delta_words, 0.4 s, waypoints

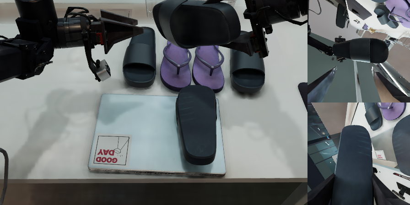R 111 355 464, -83 50 24, 38 83 -42, 71. L -37 388 495, 99 2 17, -16 47 87, 87. Camera 674, 1 79 62, 100 -1 0

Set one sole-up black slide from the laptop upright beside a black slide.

R up 22 ccw 2 tipleft 6 close 41 L right 10 up 2 away 2 tipaway 0 open 1
